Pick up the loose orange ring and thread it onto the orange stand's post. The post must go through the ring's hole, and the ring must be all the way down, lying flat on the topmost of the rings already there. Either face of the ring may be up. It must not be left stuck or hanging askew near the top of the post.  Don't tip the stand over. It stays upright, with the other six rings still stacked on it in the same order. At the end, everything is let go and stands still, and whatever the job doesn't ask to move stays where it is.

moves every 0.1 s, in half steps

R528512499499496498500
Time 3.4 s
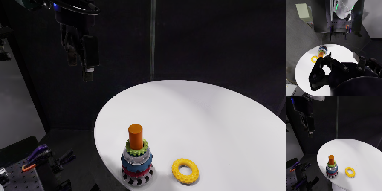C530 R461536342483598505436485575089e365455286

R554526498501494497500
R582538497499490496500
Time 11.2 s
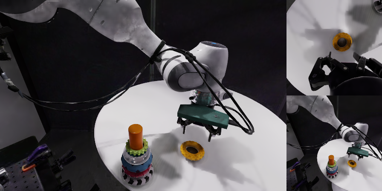C530 R550610361501600502411500546088e445490337

R494496502495506503500
R493496500495506503500
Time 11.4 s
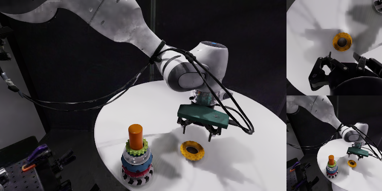C530 R550610361501600502411500546088e445490337

R493496500495506503500
R494496499495504503500
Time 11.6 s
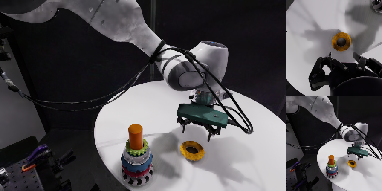C530 R549609362500600502412499547088e445490337

R498498497
R500498493
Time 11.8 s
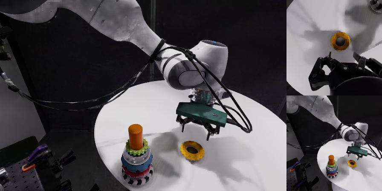C530 R549609362499600501412499548088e445490337

R503500491
R502502492
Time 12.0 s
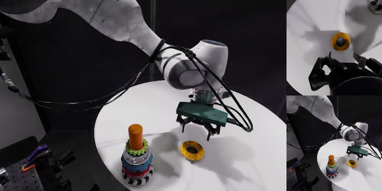C530 R549609362500600500412499548088e445490338

R501502494
hold
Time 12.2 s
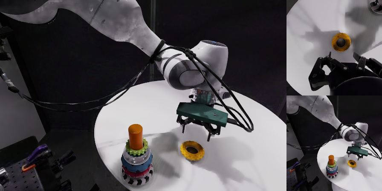C530 R549609361500600500412500548088e445491338

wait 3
R499518498
R498534497
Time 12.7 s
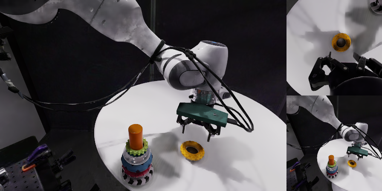C530 R549610361499600499412500548088e445491338

R498544497
R501546497
